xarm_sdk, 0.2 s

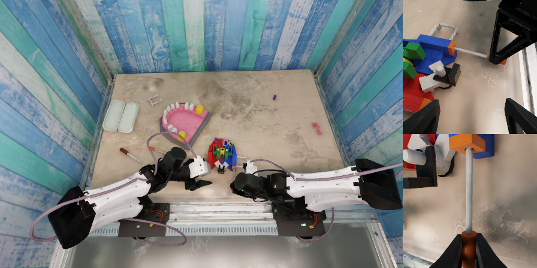R 95 -56 35, 35 45 -82, -13 -85 -52, 12. L 121 50 88, 12 -83 -55, -99 -15 1, 59. Camera -176 59 924, 50 1 -86, -1 -100 -2
right.set_servo_cartesian([94.5, -55.9, 35.2, -147.9, -13.6, -17.0])
right.set_gripper_position(116)
left.set_servo_cartesian([120.6, 50.2, 88.3, 178.6, -56.6, -80.1])
left.set_gripper_position(555)

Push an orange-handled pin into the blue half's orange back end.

right.set_servo_cartesian([101.6, -57.9, 36.2, -147.8, -13.7, -17.1])
right.set_gripper_position(67)
left.set_servo_cartesian([120.7, 50.0, 88.5, 178.7, -56.7, -80.1])
left.set_gripper_position(557)
